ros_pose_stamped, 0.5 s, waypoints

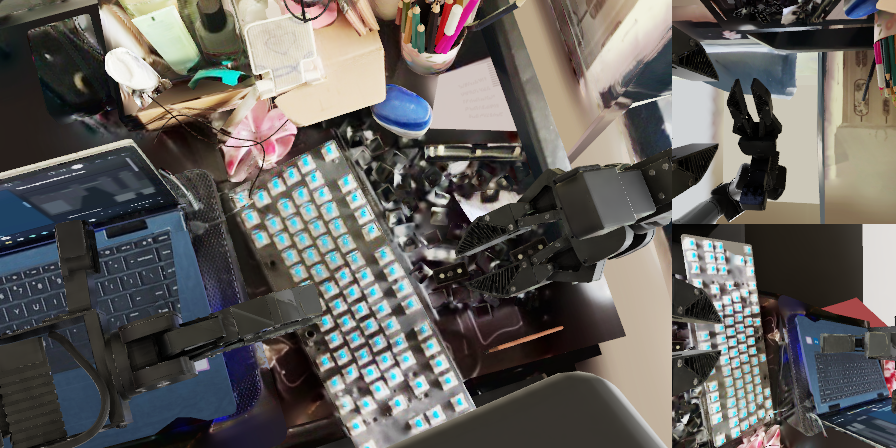R 245 -119 168, -1 71 -70, 100 0 -2, 26. L 246 33 213, 0 -100 -3, 0 -3 100, 59. Camera 160 40 1065, 17 -5 -98, -31 -95 0
right_pose: {position: {x: 0.2446, y: -0.1185, z: 0.1685}, orientation: {x: -0.652, y: -0.651, z: -0.268, w: 0.280}}
right_gripper: {position: 0.0257}
left_pose: {position: {x: 0.2463, y: 0.0333, z: 0.2132}, orientation: {x: 0.718, y: -0.002, z: 0.000, w: 0.696}}
left_gripper: {position: 0.0592}

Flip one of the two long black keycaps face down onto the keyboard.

right_pose: {position: {x: 0.2495, y: -0.1651, z: 0.1300}, orientation: {x: -0.685, y: -0.722, z: -0.070, w: 0.071}}
right_gripper: {position: 0.0264}
left_gripper: {position: 0.0596}
